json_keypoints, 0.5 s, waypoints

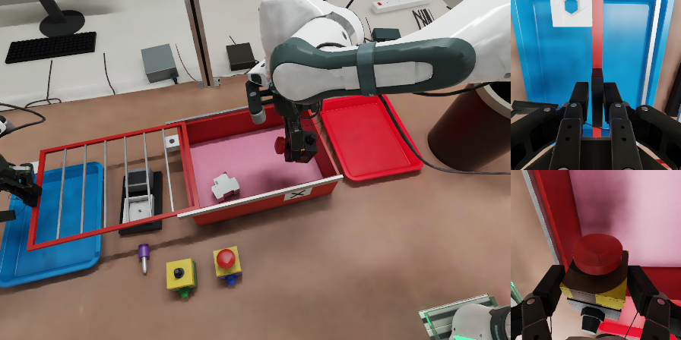R 516 -188 185, -22 -9 -97, 97 -10 -21, 71. L 554 495 149, 0 0 -100, 3 -100 0, 17. Camera 143 -7 790, 47 -10 -88, -22 -98 -1
{"right": {"points": [542.2, -176.6, 301.9, 471.6, -183.1, 195.0, 559.6, -192.3, 175.8]}, "left": {"points": [554.4, 495.5, 269.2, 554.9, 476.9, 149.2, 553.7, 513.6, 149.2]}}

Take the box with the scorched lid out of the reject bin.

{"right": {"points": [462.5, -221.9, 358.1, 423.1, -198.8, 244.3, 467.8, -220.7, 235.6]}, "left": {"points": [554.3, 495.3, 269.2, 555.0, 477.1, 149.3, 553.7, 513.3, 149.2]}}
